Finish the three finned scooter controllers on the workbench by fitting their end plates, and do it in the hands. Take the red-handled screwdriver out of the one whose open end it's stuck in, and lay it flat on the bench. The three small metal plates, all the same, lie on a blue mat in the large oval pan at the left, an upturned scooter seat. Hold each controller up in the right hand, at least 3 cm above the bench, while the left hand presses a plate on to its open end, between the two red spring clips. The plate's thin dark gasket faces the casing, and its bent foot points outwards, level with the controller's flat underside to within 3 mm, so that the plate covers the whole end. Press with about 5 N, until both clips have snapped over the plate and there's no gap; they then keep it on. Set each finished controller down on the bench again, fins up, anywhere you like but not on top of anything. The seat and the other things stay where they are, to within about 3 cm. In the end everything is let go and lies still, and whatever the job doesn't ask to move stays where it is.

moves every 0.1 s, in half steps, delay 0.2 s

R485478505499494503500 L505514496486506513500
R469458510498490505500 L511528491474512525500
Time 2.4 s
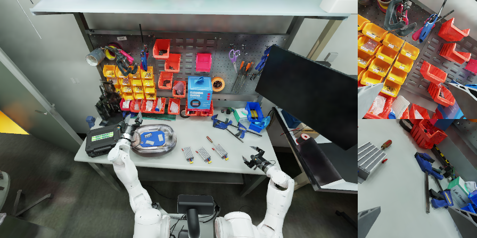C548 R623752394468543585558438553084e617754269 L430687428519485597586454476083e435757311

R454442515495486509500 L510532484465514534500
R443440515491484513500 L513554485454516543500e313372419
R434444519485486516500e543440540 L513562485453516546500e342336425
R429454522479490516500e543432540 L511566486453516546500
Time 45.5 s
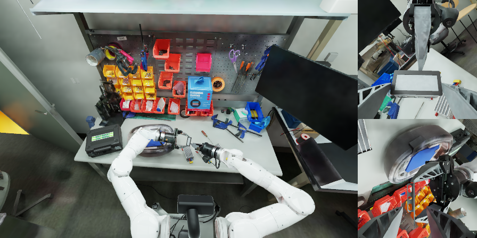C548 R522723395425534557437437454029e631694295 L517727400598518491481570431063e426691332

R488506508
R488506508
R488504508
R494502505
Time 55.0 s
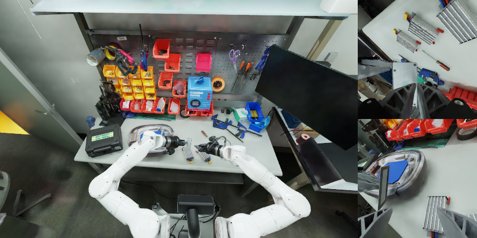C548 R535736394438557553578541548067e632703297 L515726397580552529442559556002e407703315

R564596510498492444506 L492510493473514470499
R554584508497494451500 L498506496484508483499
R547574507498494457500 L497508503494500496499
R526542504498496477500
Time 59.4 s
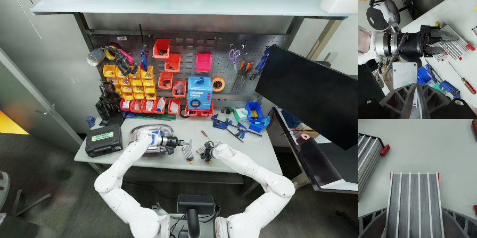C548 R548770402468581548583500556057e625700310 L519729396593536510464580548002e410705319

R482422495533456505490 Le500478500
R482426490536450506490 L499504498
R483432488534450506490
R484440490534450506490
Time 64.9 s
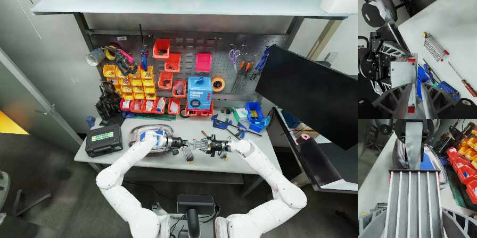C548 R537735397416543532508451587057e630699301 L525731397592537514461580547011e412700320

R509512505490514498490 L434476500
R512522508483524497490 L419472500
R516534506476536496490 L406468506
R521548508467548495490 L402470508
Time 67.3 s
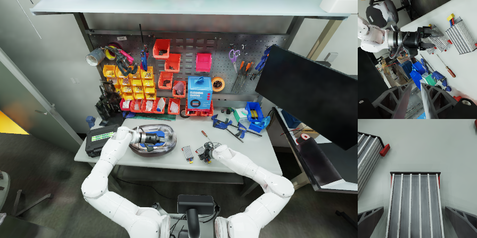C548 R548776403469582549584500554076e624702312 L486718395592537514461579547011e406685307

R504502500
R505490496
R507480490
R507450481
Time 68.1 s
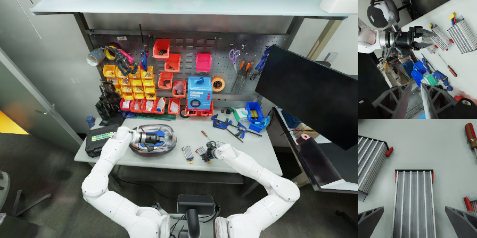C548 R551764397470582548585500553076e626699307 L486717395592537513461579547011e407683307

R497480497e500484496
R497504495
R496502495
R497500497
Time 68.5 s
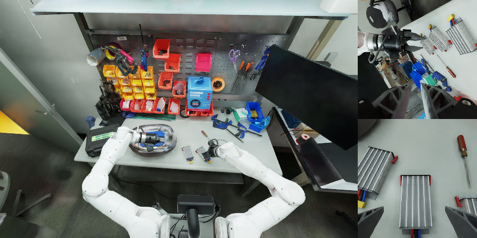C548 R552758396470582549585500553076e628696305 L486718395592537514461579547011e407682307

R497498499
hold
hold
hold
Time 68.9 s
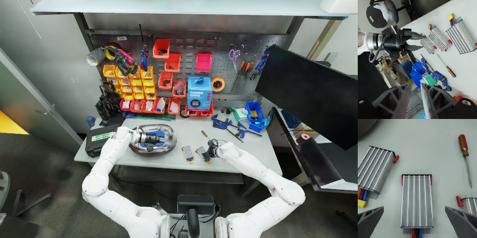C548 R551758396469582549584500554076e628696305 L486718395592537514461579547011e407681307

hold
hold
hold
hold
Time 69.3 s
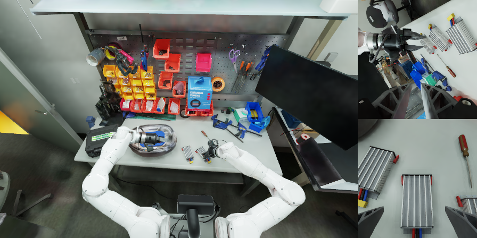C548 R551758396469582549584500554076e628696305 L486718395592537514461579547011e407681307

hold
hold
hold
hold
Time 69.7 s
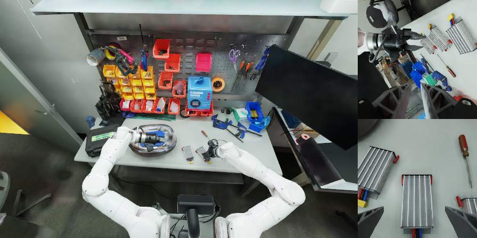C548 R551758396469582549584500554076e628696305 L486718395592537514461579547011e407681307

hold
hold
hold
hold
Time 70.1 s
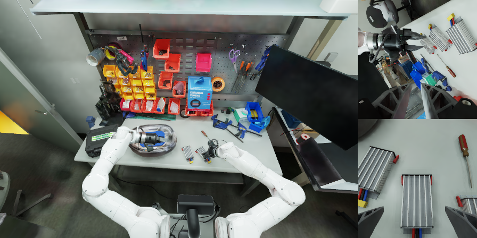C548 R551758396469582549584500554076e628696305 L486718395592537514461579547011e407681307

done
